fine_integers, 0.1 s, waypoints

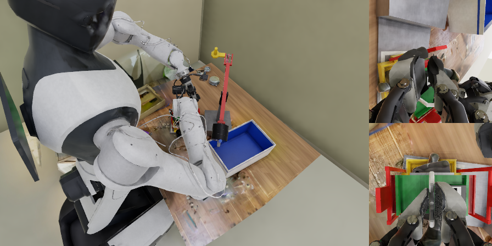R 380 57 122, 32 53 -79, 85 -52 0, 6. L 476 56 140, 0 -77 -64, -32 -61 73, 0. Camera -6 -477 919, 35 47 -81, 80 -60 0
38021,5664,12237,-23567,-13221,-8151,640,47576,5553,13971,22397,-3639,1724,0

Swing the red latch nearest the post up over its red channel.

37581,5042,11086,-23825,-13220,-7844,0,48353,3685,13189,22373,-3514,1765,0
